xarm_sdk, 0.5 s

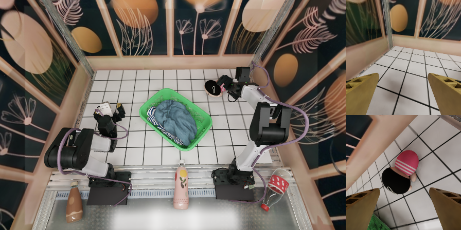R 483 -330 130, 66 5 -75, -44 -78 -44, 93. L 355 339 125, 95 28 -17, 29 -96 4, 93. Camera -111 -2 849, 50 -1 -87, -2 -100 0
right.set_servo_cartesian([483.5, -329.9, 130.4, -149.7, -29.8, -45.5])
right.set_gripper_position(850)
left.set_servo_cartesian([354.5, 338.7, 125.3, 165.8, -80.2, 30.8])
left.set_gripper_position(850)

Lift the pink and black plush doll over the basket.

right.set_servo_cartesian([523.5, -334.1, 113.8, -162.1, -3.7, -61.8])
